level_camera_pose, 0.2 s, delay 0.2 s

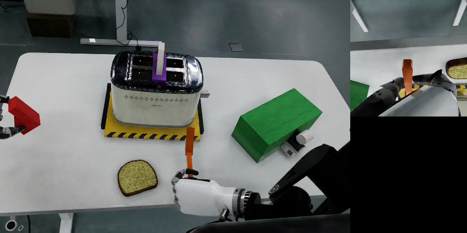R 117 644 303, 0 80 60, -100 1 -1, 11, tips 17 135 182, 22 167 203, 3 129 154, -17 138 147, -37 148 142. L -291 566 413, 69 63 35, -44 -2 90, 37, tips -25 101 198, -29 172 207, -4 124 152, 14 136 145, 32 148 139. Camera 690, 9 77 63, 99 -12 0
R529661326500580560400501499011t500500500i500500500m500500500r500500500l500500500 L427641353569563535456498590037t500500500i500500500m500500500r500500500l500500500

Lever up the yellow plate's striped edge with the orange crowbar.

R529661326500580560400500499000 L431658358538590519490484598023
